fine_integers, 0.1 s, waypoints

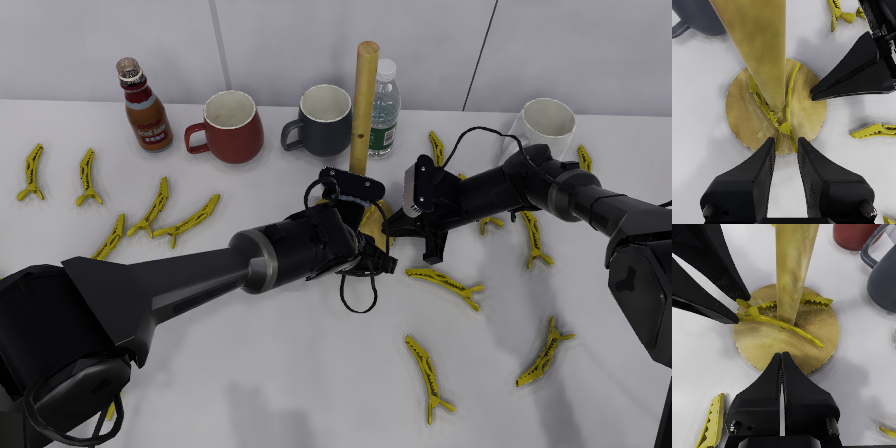R 416 -82 23, 7 72 -69, 100 -7 3, 0. L 368 -17 39, 45 -15 -88, -33 -95 -1, 23. Camera 1 4 695, 53 0 -85, 2 -100 2
41583,-8156,2302,-18141,-17148,-8014,0,36780,-1727,3935,29327,-4950,7489,2293

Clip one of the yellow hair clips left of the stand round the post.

41195,-8764,700,-18337,-17175,-7570,0,37120,-1569,3661,29235,-4900,7336,0
